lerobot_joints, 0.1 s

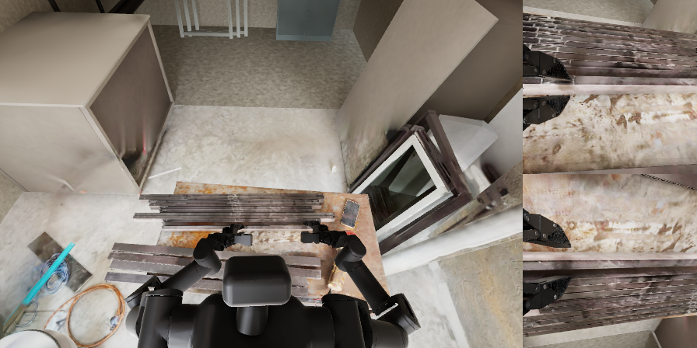R joints -5 -49 21 -104 27 9 45, 499 -236 57, 52 37 -77, 82 3 57, 43. L joints -15 34 -47 -114 -43 41 -44, 477 84 45, 57 -32 -75, -80 -3 -59, 24. Camera -85 -14 1231, 62 1 -79, 3 -100 2
{"right_j1.pos": -4.6, "right_j2.pos": -48.8, "right_j3.pos": 20.9, "right_j4.pos": -104.5, "right_j5.pos": 26.6, "right_j6.pos": 9.2, "right_j7.pos": 45.2, "right_grip.pos": 40, "left_j1.pos": -15.2, "left_j2.pos": 34.3, "left_j3.pos": -46.7, "left_j4.pos": -113.7, "left_j5.pos": -42.9, "left_j6.pos": 40.6, "left_j7.pos": -44.1, "left_grip.pos": 23}

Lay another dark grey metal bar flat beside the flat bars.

{"right_j1.pos": -7.6, "right_j2.pos": -46.9, "right_j3.pos": 22.9, "right_j4.pos": -99.9, "right_j5.pos": 27.1, "right_j6.pos": 7.6, "right_j7.pos": 46.0, "right_grip.pos": 41, "left_j1.pos": -14.7, "left_j2.pos": 34.4, "left_j3.pos": -47.0, "left_j4.pos": -113.8, "left_j5.pos": -42.7, "left_j6.pos": 40.8, "left_j7.pos": -44.6, "left_grip.pos": 22}
